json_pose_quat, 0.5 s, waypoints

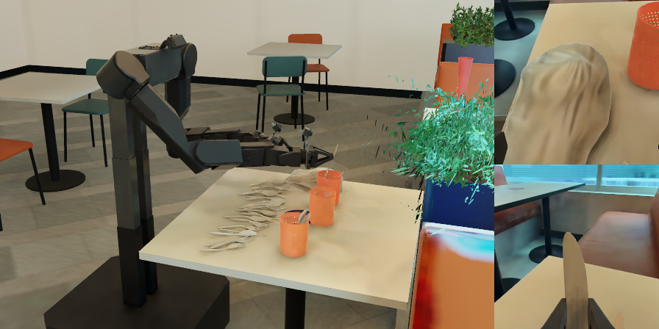R 623 143 177, 92 38 -2, 39 -92 1, 14. L 440 251 117, 92 5 -38, 4 -100 -2, 99. Camera 1003 -1722 833, -33 88 -34, 94 35 0
{"right": {"position": [0.623, 0.143, 0.177], "rotation": [0.134, -0.700, -0.143, -0.687], "gripper": 0.014}, "left": {"position": [0.440, 0.251, 0.117], "rotation": [0.022, -0.830, -0.011, -0.556], "gripper": 0.099}}

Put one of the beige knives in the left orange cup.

{"right": {"position": [0.619, 0.143, 0.151], "rotation": [0.133, -0.708, -0.142, -0.679], "gripper": 0.008}}
